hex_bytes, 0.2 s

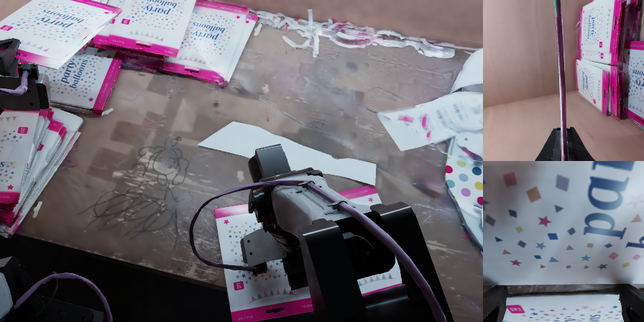R 113 818 271, 31 95 5, -16 1 99, 79. L -322 567 485, 31 35 89, -12 94 -33, 4. Camera 833, 0 88 47, 100 0 0

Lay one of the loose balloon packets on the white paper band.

82080B7F78027FD80C1BC800800800800800800FFF
